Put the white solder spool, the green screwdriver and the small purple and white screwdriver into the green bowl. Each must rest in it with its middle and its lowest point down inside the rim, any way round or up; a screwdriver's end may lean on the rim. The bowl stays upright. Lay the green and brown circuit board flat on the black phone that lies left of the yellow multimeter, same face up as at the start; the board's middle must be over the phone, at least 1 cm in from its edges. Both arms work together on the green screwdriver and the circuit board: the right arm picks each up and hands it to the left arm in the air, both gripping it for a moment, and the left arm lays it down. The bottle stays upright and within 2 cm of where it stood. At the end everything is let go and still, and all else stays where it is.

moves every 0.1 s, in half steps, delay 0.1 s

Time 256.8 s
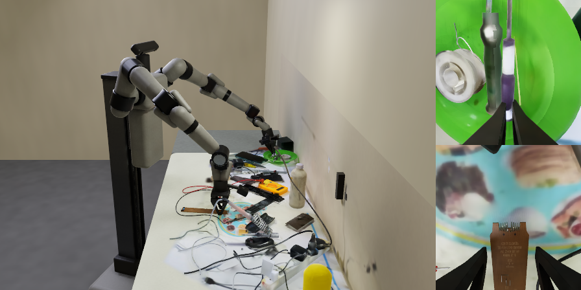C519 R500700620500600499485499401047e450588624 L574696766529592475408535520006e484603784

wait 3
L500500500500500500514
R500504500 L499500498500500500513
L500500500500500500511
hold
R500500500500498500460
R500500500500498500460
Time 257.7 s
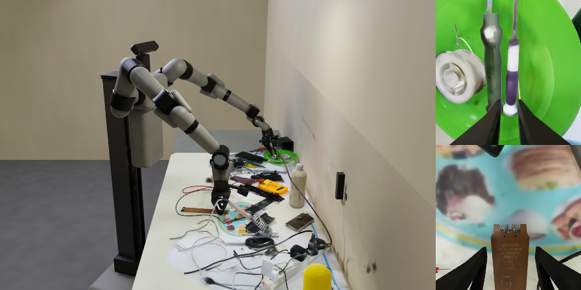C519 R501700620500600500485500401040e451588624 L574696766529592474408535520017e484603784

R500500500500500500467
R498500501500500500467
R499500498500500500467
R500480500 L493484503
R501460502 L487466505
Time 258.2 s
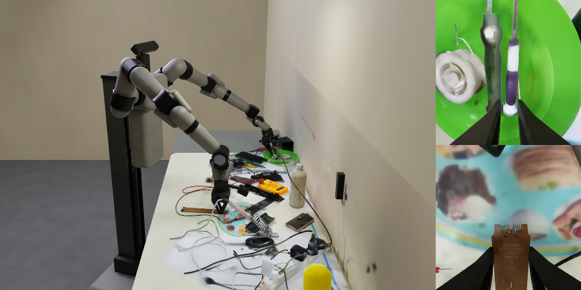C519 R501700620500600500486500401034e450586624 L573695765529592474409534521017e483600785

R511440513499496498490 L477442502506502498500
R519430512499494498490 L474426499509504497500
R535434532499488498490 L461420474511510496539
R550442548500484496490 L450424457515514494539
R566446567502478493490 L435442435516516496525
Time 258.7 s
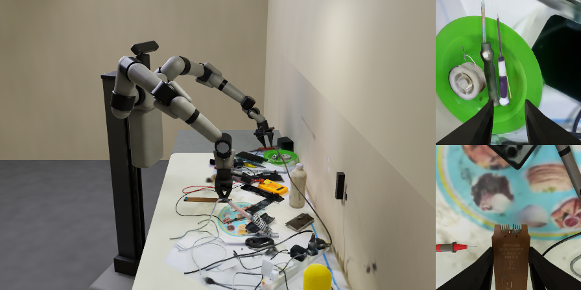C519 R506686625502600500492500400034e451579627 L562681759527594478411533531050e478587791

R575450581502474493490e537476553 L432452425518518496505
R574454584502474493490e539480558 L429464418518520496500
R575452575499476492490 L425470413518520496500
R568456575502476493490 L426474416519518495500
R572454578502476493490 L424474411518518496500
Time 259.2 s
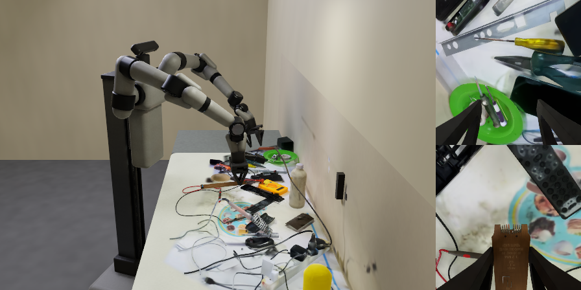C519 R524676645508600503514502401034e459575638 L542673738527596488419529551055e474577792

R556458582502474493490 L425474408518520496500
R541466587502474493490 L423474401516522496500
R517476581502478495490 L423474403516520496500
R501484577500482496490 L423474403518520496500
R493490556501486497490 L422474399518522497500
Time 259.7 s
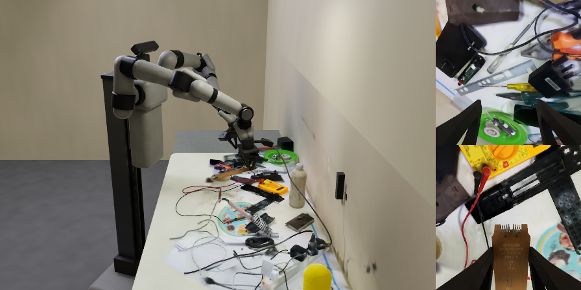C519 R532670661511599506531502405034e463574647 L524669717527596497429522567055e477577787

R494494541501490497490 L420474395516522496500
R496494518 L422472394516522496500
R498494507 L419474396516522496500
R503494501 L439476393514522497500
R501496502e500490511 L453482391516522496500
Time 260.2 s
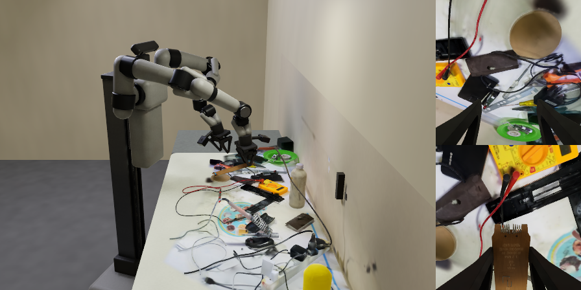C519 R531669669512599508537503407034e463572648 L504663693529595507443511581055e489579767

R503496501e498488511 L490490388517520494500e528492370
R501496504 L509492379515524494500
R503496503 L522496392515520499500
L525500406513516500500
L519504435511512500500
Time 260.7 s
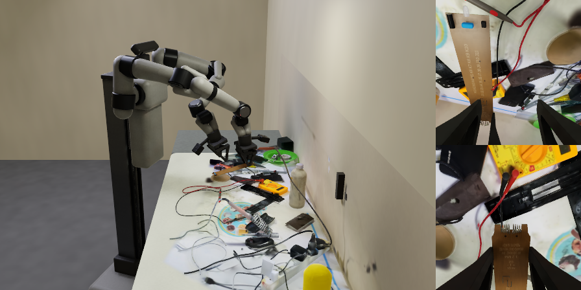C519 R531669668512599507537502407034e463571649 L505662667535593515458501591055e495579740

L509504456507508502500e492488450
L499504479e493484470
L503496490
hold
hold
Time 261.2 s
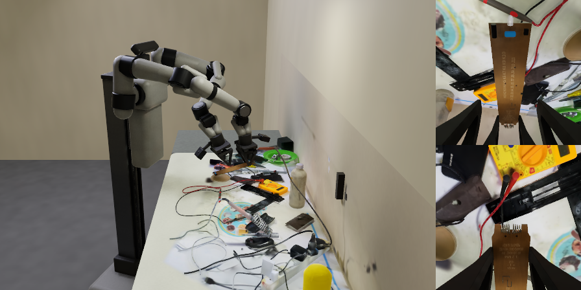C519 R531668669512599507537502407034e463571649 L508662659535592517462497592055e494579731

hold
L495514498501500497500
L490528497
L493536498500498496500
L502536499
L507532502
L510526503e499506492
